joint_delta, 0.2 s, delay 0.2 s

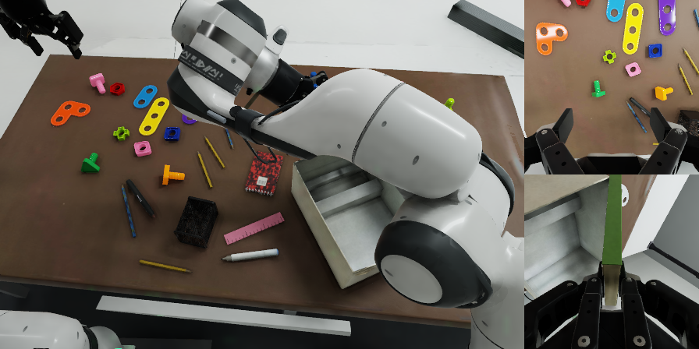R joints 35 33 19 -61 -44 49 23, 464 -127 288, -8 -79 -61, 35 -59 73, 16. L joints -1 -1 4 -92 -1 93 9, 558 464 340, 3 -1 -100, -7 -100 1, 87. Camera -8 -38 847, 51 6 -86, 9 -100 -2

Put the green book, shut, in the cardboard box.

R486472501456549483541484
